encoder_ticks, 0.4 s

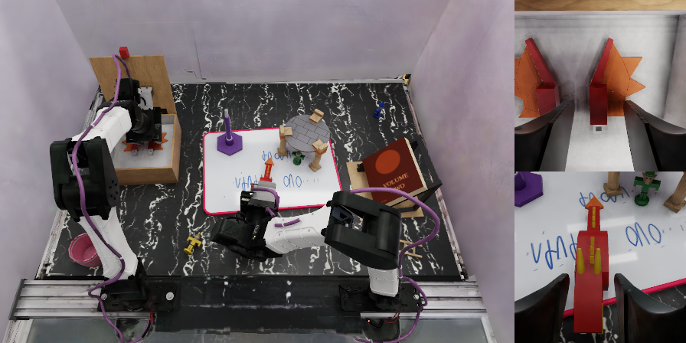R joints 75 109 57 -11 77 64, 251 -8 82, 96 -17 -20, -17 -98 0, 45. L joints 4 112 83 -31 0 0, 451 333 72, 49 2 -87, 6 -100 1, 51. Camera -168 12 930, 51 -1 -86, 0 -100 1
2896,3291,2691,1925,2924,2772,45,2091,3325,2990,1694,2053,2052,51

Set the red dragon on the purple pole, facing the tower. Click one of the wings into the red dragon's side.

2896,3291,2691,1926,2923,2772,42,2093,3325,2990,1694,2053,2052,47
